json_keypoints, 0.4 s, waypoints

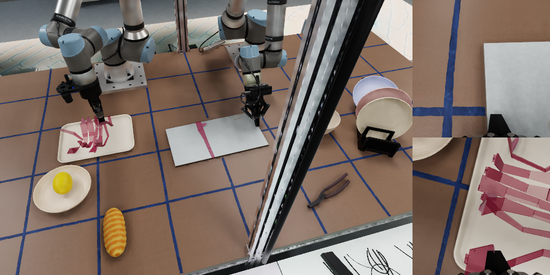R 463 -435 141, 14 3 -99, -96 -26 -14, 2. L 530 189 24, 57 0 -82, 0 -100 1, 0. Camera 1324 -241 918, -65 16 -75, 25 97 0
{"right": {"points": [445.9, -439.0, 259.6, 473.2, -432.2, 142.5, 452.0, -437.9, 139.3]}, "left": {"points": [460.7, 189.7, 122.1, 529.6, 179.2, 24.0, 529.5, 199.2, 23.8]}}

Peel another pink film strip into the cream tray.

{"right": {"points": [456.5, -448.4, 176.6, 482.7, -441.6, 59.3, 463.5, -446.7, 56.4]}, "left": {"points": [460.7, 189.7, 122.1, 529.6, 179.1, 24.0, 529.5, 199.2, 23.8]}}
